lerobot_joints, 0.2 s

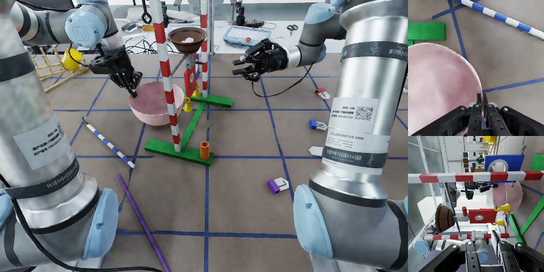R joints 80 -51 82 -33 -29 -89, 532 -96 200, -32 95 0, -1 0 -100, 31. L joints -83 -104 -110 -58 83 203, 528 272 97, -4 -14 -99, 26 95 -14, 5. Camera -133 -7 579, 68 2 -73, 2 -100 -2
{"right_j1.pos": 79.8, "right_j2.pos": -51.3, "right_j3.pos": 82.3, "right_j4.pos": -32.8, "right_j5.pos": -29.0, "right_j6.pos": -89.0, "right_grip.pos": 36, "left_j1.pos": -82.5, "left_j2.pos": -103.8, "left_j3.pos": -110.2, "left_j4.pos": -58.5, "left_j5.pos": 82.6, "left_j6.pos": 203.5, "left_grip.pos": 6}

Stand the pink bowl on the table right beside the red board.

{"right_j1.pos": 79.8, "right_j2.pos": -51.3, "right_j3.pos": 82.3, "right_j4.pos": -32.8, "right_j5.pos": -29.0, "right_j6.pos": -89.0, "right_grip.pos": 36, "left_j1.pos": -86.2, "left_j2.pos": -103.7, "left_j3.pos": -112.0, "left_j4.pos": -56.0, "left_j5.pos": 82.2, "left_j6.pos": 200.7, "left_grip.pos": 0}
